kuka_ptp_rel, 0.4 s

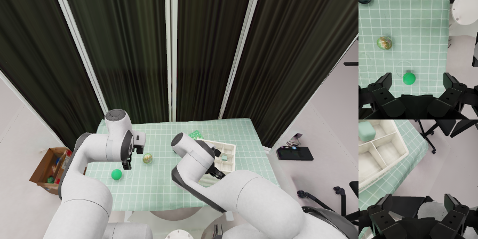R joints 14 -27 24 -149 -17 92 38, 256 -172 280, -16 -64 -75, -65 -50 57, 85. L joints 1 -41 0 -153 1 113 45, 335 256 318, 2 2 -100, -100 -1 -2, 85. Camera -112 49 1133, 65 -3 -76, -1 -100 2

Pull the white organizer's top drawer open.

R: PTP_REL {A1 3.63, A2 5.58, A3 6.70, A4 -1.51, A5 -7.03, A6 -0.79, A7 0.52}
